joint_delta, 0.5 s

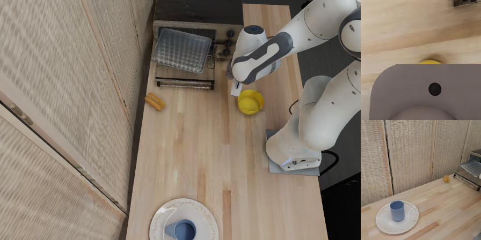R joints -12 -10 -41 -167 2 154 4, 218 -232 128, 4 16 -99, -19 -97 -16, 50. Camera 412 447 1127, 3 -45 -89, -100 -7 0

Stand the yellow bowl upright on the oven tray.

R505633369528709511151499
